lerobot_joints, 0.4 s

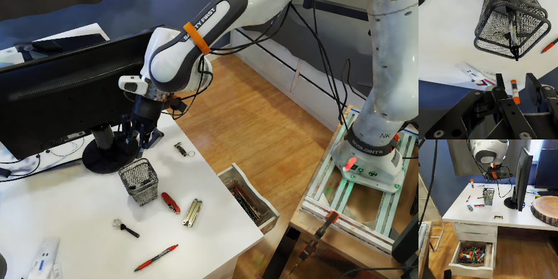R joints 1 30 36 -112 33 155 -87, 443 -542 225, 61 -2 -80, 1 100 -1, 32. Camera 736 -97 877, -53 -35 -77, -55 84 0
{"j1.pos": 0.9, "j2.pos": 30.2, "j3.pos": 35.7, "j4.pos": -112.3, "j5.pos": 33.1, "j6.pos": 154.7, "j7.pos": -87.4, "grip.pos": 36}

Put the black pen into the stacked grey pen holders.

{"j1.pos": -0.6, "j2.pos": 25.0, "j3.pos": 36.0, "j4.pos": -115.5, "j5.pos": 34.0, "j6.pos": 151.3, "j7.pos": -86.6, "grip.pos": 36}
